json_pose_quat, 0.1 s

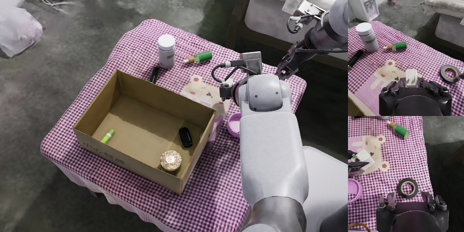R 371 -219 68, 35 0 -94, 0 -100 0, 61. L 460 -104 70, 41 -50 -76, -76 -64 1, 26. Camera 284 457 869, 27 -43 -86, -85 -53 0
{"right": {"position": [0.371, -0.219, 0.068], "rotation": [0.001, -0.984, 0.000, -0.180], "gripper": 0.061}, "left": {"position": [0.460, -0.104, 0.070], "rotation": [0.149, 0.852, -0.394, 0.310], "gripper": 0.026}}

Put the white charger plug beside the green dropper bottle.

{"right": {"position": [0.367, -0.223, 0.070], "rotation": [0.002, -0.985, 0.000, -0.174], "gripper": 0.063}, "left": {"position": [0.483, -0.117, 0.068], "rotation": [0.149, 0.845, -0.411, 0.307], "gripper": 0.012}}
